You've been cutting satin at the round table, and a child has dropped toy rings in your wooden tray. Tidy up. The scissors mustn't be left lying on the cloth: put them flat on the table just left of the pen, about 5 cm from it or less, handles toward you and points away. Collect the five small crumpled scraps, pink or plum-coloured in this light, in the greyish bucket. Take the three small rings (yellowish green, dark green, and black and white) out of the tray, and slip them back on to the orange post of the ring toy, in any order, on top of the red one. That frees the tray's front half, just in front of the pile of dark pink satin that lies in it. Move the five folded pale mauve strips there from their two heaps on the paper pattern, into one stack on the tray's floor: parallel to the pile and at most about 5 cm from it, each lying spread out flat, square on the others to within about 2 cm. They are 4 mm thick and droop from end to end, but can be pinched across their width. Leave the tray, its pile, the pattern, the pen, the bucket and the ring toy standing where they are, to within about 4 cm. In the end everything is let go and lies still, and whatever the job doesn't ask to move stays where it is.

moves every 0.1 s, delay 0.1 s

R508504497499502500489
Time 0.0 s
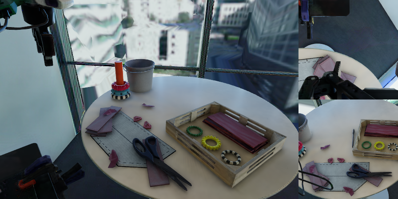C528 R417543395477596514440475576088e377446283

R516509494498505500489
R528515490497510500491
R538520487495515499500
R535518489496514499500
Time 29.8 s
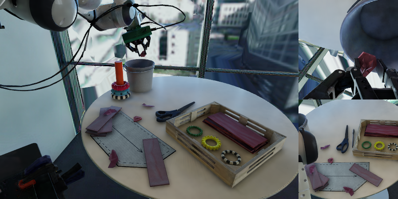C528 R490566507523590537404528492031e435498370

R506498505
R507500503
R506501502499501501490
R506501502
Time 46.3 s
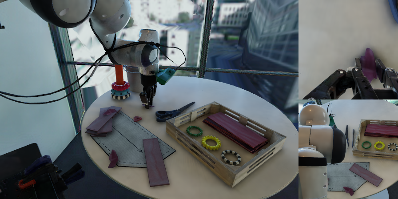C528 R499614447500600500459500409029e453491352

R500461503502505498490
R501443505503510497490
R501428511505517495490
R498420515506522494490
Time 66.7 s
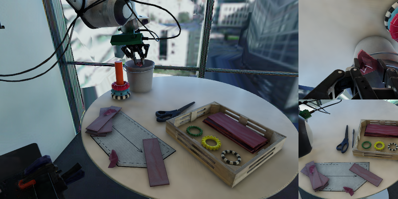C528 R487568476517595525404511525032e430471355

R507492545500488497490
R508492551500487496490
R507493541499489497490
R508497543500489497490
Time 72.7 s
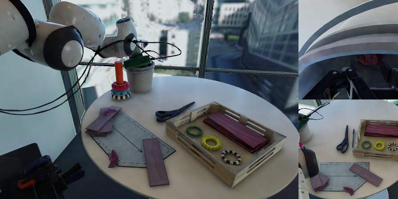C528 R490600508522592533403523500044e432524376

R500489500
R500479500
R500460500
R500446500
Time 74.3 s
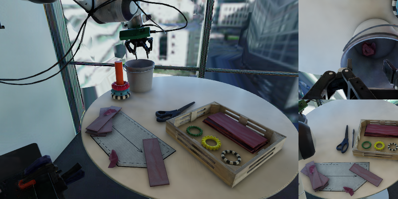C528 R490568485515596523402512513053e434483363

R489509459498511505500
R486511456498513506500
R490507466499511504500
R488507465499511504500
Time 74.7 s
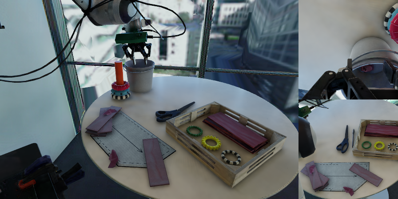C528 R487572474512598518402508521053e433475357

R486507464498512504500
R483509460498513505500
R487506470499511503500
R486506469499511503500
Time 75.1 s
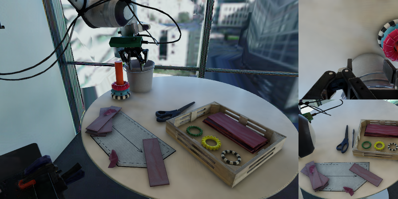C528 R483575463508599513404504528053e431469353

R484506468498512503500
R481508464498513504500
R487505474499511502500
R486505473499512502500
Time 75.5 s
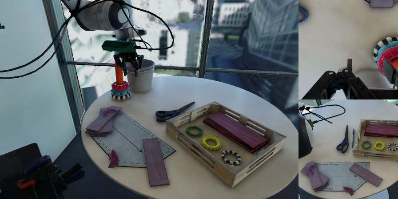C528 R477579453505600508406502535053e429464349

R484506472498513502500
R482506471498513502500
R480507470498513502500
R481506472498513502500
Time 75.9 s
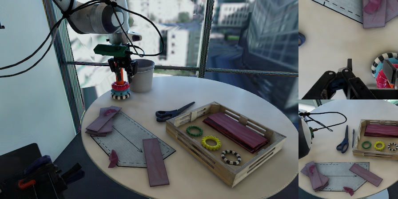C528 R470583443502600503410501543053e426460345

R484504478499512501500
R487502482500510501500
R489501487500509500500
R491500491501508500500
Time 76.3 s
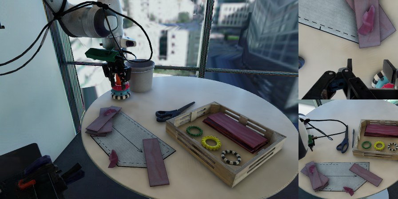C528 R465586435500600500413500549053e424457342

R494499494501507499500
R497498499502506499500
R498497502502505499500
R498497503502505499500
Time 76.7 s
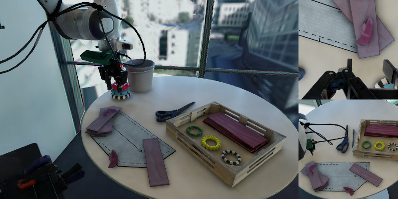C528 R462587431499600498414500551053e422456341

R498497503502505499500
R498497503502505499500
R498498503502505499500
R499497505502505499500
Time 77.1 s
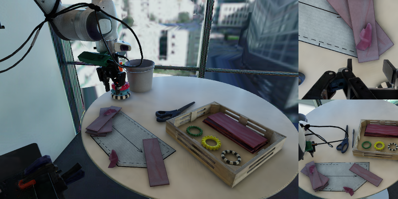C528 R460588428499600498414500552053e421455340

R501496507502505499500
R502495509502505499500
R504495511502505499500
R504495511502504499500
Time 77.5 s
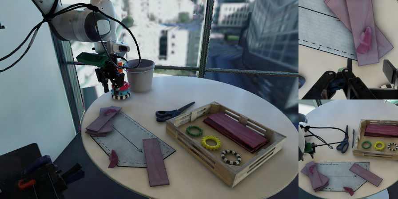C528 R460588428499600498415500552053e421455339

R504495511502504499500
R504495510502503499500
R504496509502502499500
R504498507
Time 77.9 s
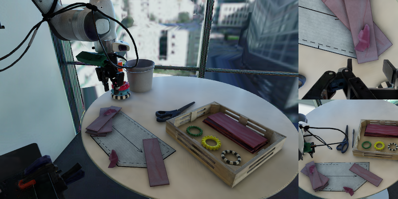C528 R460587429499600499416500555053e420454339

R503500504
R502501502
R501502501
R500502501
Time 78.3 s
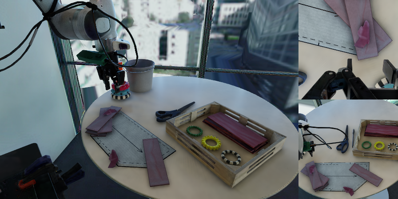C528 R461586430500600500417500555053e420455340

R500502501
R500502501
R500502501
R500502501
R500502501
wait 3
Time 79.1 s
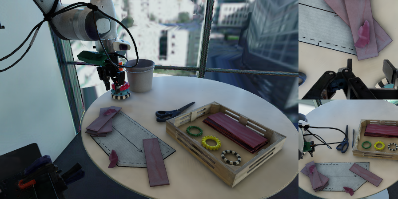C528 R461587430500600500417500556053e420455340

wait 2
R494502493500501500500
R489505487500503500500
R484517481500507500500
R480529476500510500500
R482530476500510499500
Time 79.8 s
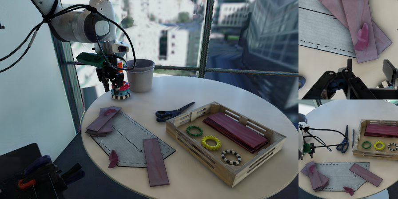C528 R458590428499600500419499559053e420455341

R487533480500509499500
R493532485500508499500
R497531489500507499500
R499528491499506498500
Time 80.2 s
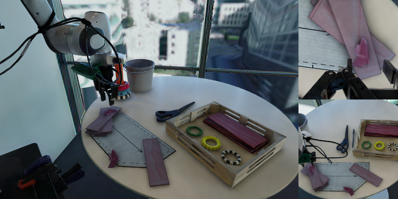C528 R455600425498600500424498565053e421457343

R499524492499505498500
R499515494499504498500
R500512495500502498500
R501509495
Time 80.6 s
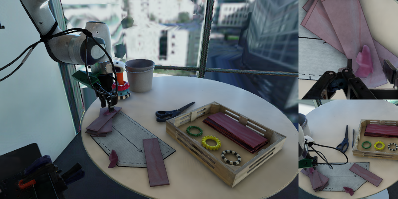C528 R454606424498600500427499568053e423459346

R502509495
R502510495
R501511495
R501511495
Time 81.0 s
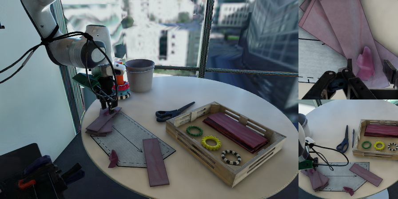C528 R454608424498600500427498568053e424461347

R501509496
R501505496
R502502496
R502500497
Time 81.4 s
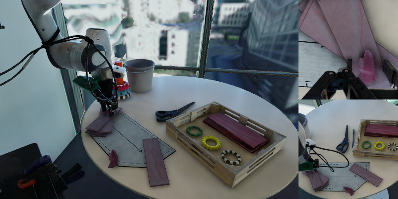C528 R454610423498600500427498568053e424462348

R502500497
R502500497
R501500497
R500500497
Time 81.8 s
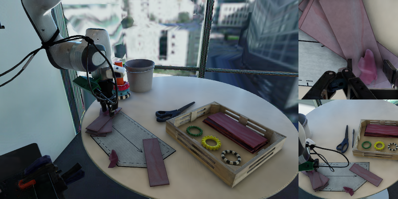C528 R455610423499600500427500568053e424462348

R499500497
R499500497
R499500497
R499500497500500500460
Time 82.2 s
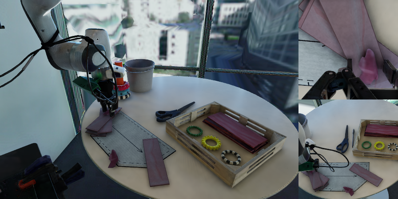C528 R455611423500600500427500568053e424462348

R499500497500500500460
R498500497499500500460
R496502498499500501461
R496503498499500501471
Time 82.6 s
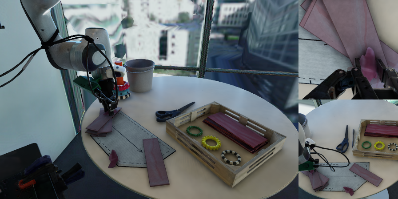C528 R455610423500600500427500568029e424461348

R496503498499500501472
R496503498499500501472
R497503498499500501472
R497503498
R497503498
R497503498
R497503498
R497503498
R497503498
R497503498
R497503498
R497503498
R497503498
R497503498
R497503498
R497493498
R497483498500499501490
R501464503501497500490
R506445509502494499490
R517433520503489498490
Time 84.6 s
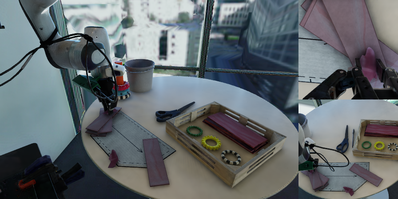C528 R456606424502600502426500568029e422459346

R527428528504485497490
R533439533504485497490
R535453535503485498490
R533466536503486498490
